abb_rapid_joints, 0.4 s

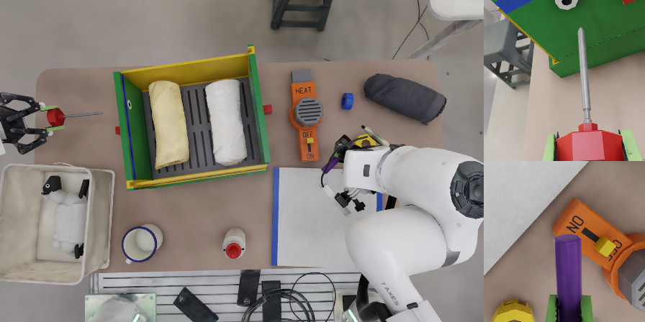R joints -7 -14 23 -135 15 135 -125, 496 -236 155, 19 16 -97, 70 67 25, 17. L joints 16 9 6 -116 -59 111 147, 601 446 159, 29 -73 -61, -93 -8 -36, 43. Camera 451 -5 845, 6 1 -100, -2 -100 -1
T_ROB_R: MoveAbsJ [-7.2,-14.0,23.4,-135.2,14.8,135.3,-125.3], vmax, fine, tool0;
T_ROB_R: g_MoveTo 16.9;
T_ROB_L: MoveAbsJ [16.0,8.7,5.7,-116.0,-59.2,110.9,147.1], vmax, fine, tool0;
T_ROB_L: g_MoveTo 42.6;

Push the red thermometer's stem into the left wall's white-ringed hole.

T_ROB_R: MoveAbsJ [-10.3,-15.7,21.9,-140.2,14.2,139.5,-121.3], vmax, fine, tool0;
T_ROB_R: g_MoveTo 0.2;
T_ROB_L: MoveAbsJ [13.5,7.7,3.8,-119.2,-63.8,117.0,147.3], vmax, fine, tool0;
T_ROB_L: g_MoveTo 3.3;
